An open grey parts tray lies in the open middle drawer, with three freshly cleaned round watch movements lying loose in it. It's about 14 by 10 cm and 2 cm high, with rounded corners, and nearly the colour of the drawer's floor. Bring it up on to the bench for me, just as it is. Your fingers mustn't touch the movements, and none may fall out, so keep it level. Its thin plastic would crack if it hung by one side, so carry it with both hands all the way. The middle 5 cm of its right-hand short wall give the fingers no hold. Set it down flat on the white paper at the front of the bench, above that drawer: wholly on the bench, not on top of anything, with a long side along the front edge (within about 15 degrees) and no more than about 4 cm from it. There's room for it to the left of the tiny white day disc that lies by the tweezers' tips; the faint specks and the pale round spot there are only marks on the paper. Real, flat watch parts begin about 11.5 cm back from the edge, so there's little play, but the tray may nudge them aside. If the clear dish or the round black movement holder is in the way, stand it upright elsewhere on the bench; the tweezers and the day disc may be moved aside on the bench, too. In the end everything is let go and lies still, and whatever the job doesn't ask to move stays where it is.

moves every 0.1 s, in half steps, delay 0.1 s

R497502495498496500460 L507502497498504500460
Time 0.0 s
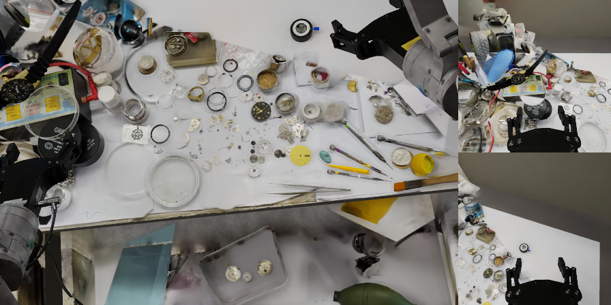C572 R517672344464558573590500545071e582661236 L411678311489559580599499514070e421667186

R496504491498490500460 L513504495494508499460
R492508480495480495460 L527508490488518499460
R493514470492472492476 L538510488484526500476e438476512
R492514465492468492488e583446533 L542510487481530502488e406456517
R493514466494466490500e586438538 L538514486479530503500
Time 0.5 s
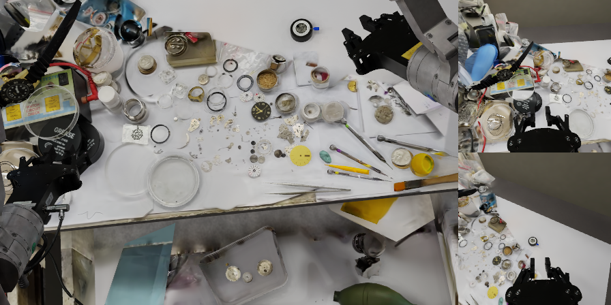C572 R514674338453562563581501559019e590657239 L419680308503567574600497499019e413663188

R495516466495466487500 L536514486478530507500
R493518466494466488500 L536514486480532508500e403424539
R491514467494466488500e555434547 L536514486479532510500
R493516468495466487500e548432550 L534514485479530510500
R493514470497466487500 L538512486481532510500
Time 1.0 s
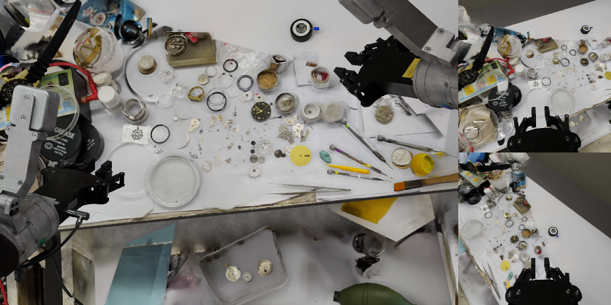C572 R511678329443569544561501579017e606643247 L429684304518579558597497474017e391648195

R493514470496466489500 L536512486481532512500e450420567
R493512470496466489500 L536512486483530512500e459418573
R492510472499466487500 L535510490484530515500
R490510471501466488500 L538510488482532514500
R488510471501466488500 L541508491484532515500e495428585
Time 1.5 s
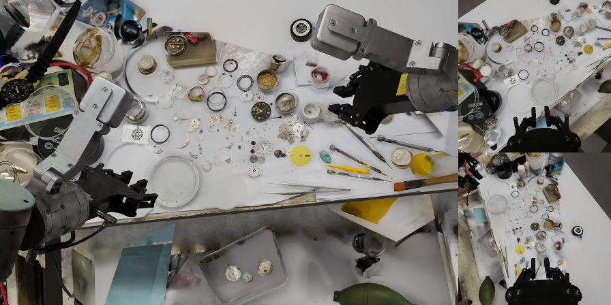C572 R508682317440577519530500595017e611631258 L442689299524590535584498446017e380629213

R493504486499480494500 L521502499491518510500
R492500492501484496500 L517502498494516509500
R493506484501482494500 L523508491492518508500
R492504482501482494500 L526506494492518508500
R494502490501488496500 L515504497494512507500e508462539
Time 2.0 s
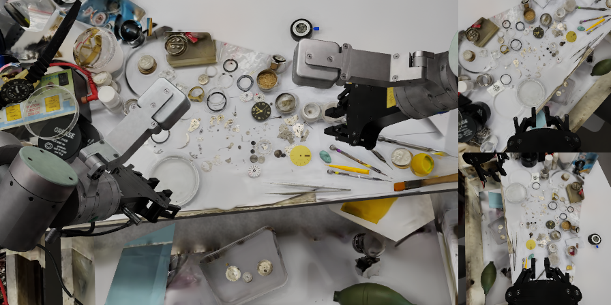C572 R506685311442581507510499599017e610628264 L449691296522595522573499432017e381618227

R495500493501490496500 L511502498497510505500
R496502491501490496500 L511502498497510505500
R494502492500490498500 L513504497497510505500
R494502492500490498500 L513504495497510505500e511466531
R495502495500492498500 L509504496497506505500e510460529
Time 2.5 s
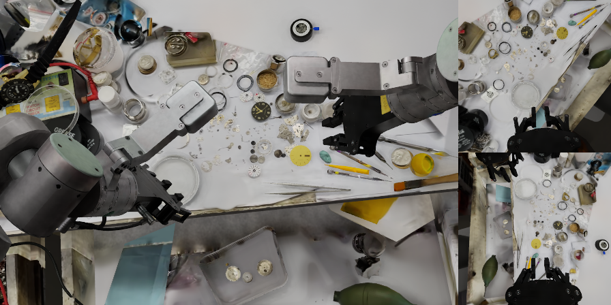C572 R505686309445583502500498600017e609627267 L453692295520597516567499425017e383613235

R495500495500492498500 L504502501499506506500
R495502493500492498500 L506502499497508503500
R495500497 L506502499
Le504482509
Le503484507
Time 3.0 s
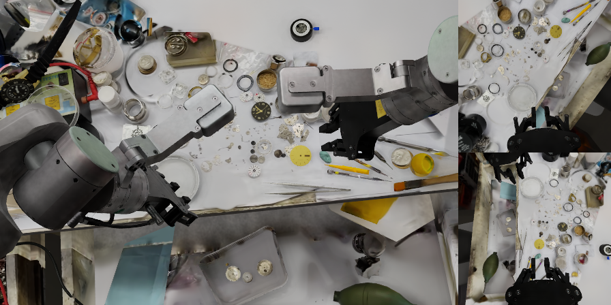C572 R504686307446584499495498600017e608627269 L454692295518598513563498422017e385608239

L498498502
hold
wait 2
L501516504
L500532508
L499544506
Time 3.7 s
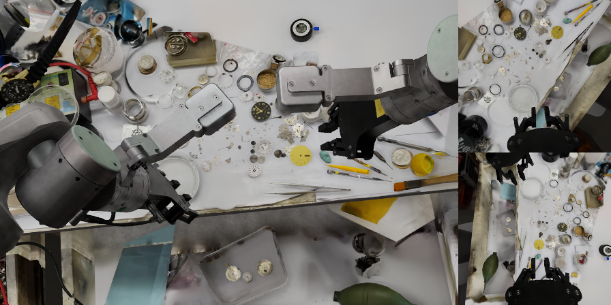C572 R504686307446584499495498600017e607627269 L454694296518597514563500422017e386606241

L501544506e515488522
L501538504e515480524
L493528505
L495524503
L498520500
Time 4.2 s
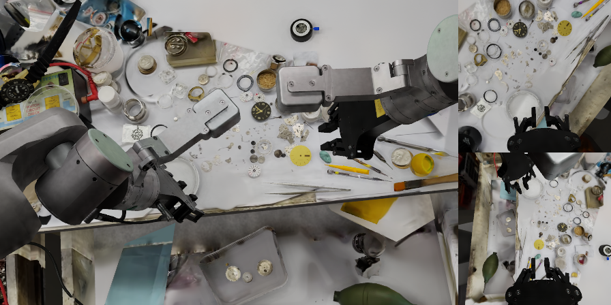C572 R504686307446584499495498600017e607627269 L454703298518598513563499422017e388605244

L501516496e509486512
L500514498e509482514
L495512503
L496514501
L498510500
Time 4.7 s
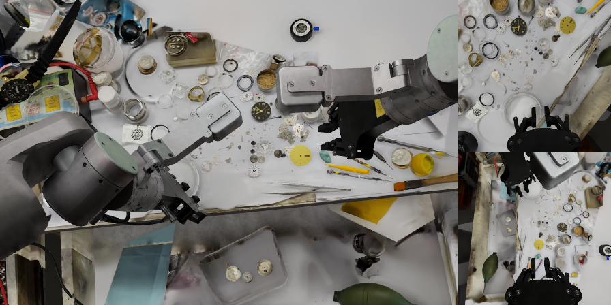C572 R504686307446584499495498600017e607627269 L455706298518598513563499422017e390604246

L499506496
L500504498e505490505
L498506498500500500483e506488508
L496504501502500502483
L498502502500500502492
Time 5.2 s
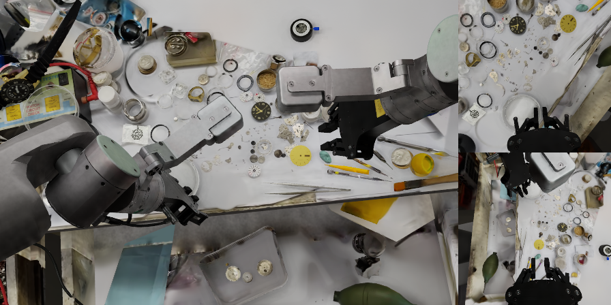C572 R504686307446584499495498600017e607627269 L454708298518598513563499422006e391603247

hold
hold
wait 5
L495488497
L491472496500502500498
L472462498502514500498
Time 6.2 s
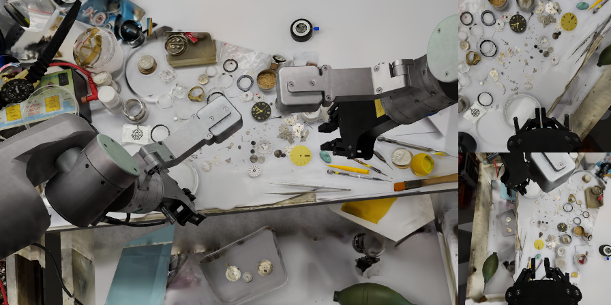C572 R504686307446584499495498600017e607627269 L454707297517598512563499422003e391603247

L455462498502524500498
L437476496502528500498
L428490494502532500498
L448496496500518500498
L447496498500518500498
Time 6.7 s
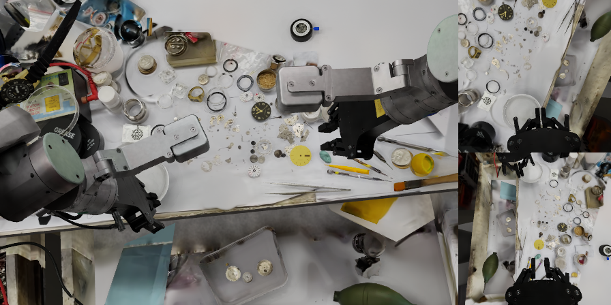C572 R504686307446584499495498600017e607627269 L442701295520598508542499409003e386593241

L444496495502528500498
L451498497502518502498e481504473
L464500498500514500498e481518473
L470506497501516496498
L471506500502512498498
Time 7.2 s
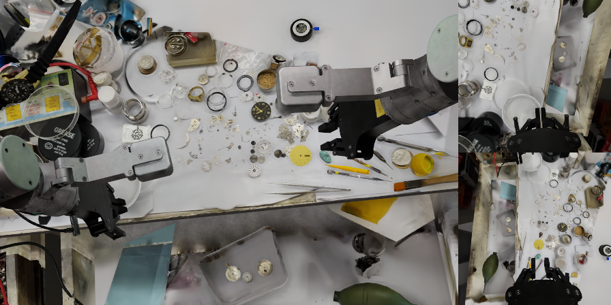C572 R504686307446584499495498600017e607627269 L431702293521598504524499403003e383591236

L478510497500508500498
L485512501500506500498
L487514501500504500498e492526490
L493514496500504500498e491528488
L498506500
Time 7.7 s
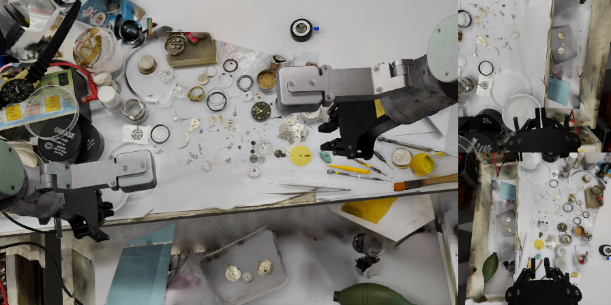C572 R504686307446584499495498600017e607627269 L425705293521598503517499401003e382594234

L500506502
L499508504502502498498
L500512502
L500510500
L500506500
